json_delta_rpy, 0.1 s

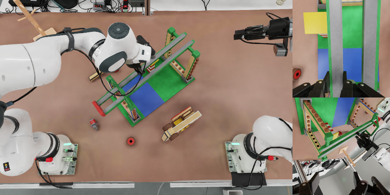R 418 -361 434, 20 87 -45, -72 44 54, 70. L 364 63 233, 10 -13 -99, -79 -61 0, 26. Camera -87 15 1036, 35 1 -94, -1 -100 -1

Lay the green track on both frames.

{"right": {"grip": 0.81}, "left": {"rotation": {"roll": -0.3, "pitch": -0.1, "yaw": 0.3}, "grip": 0.35}}
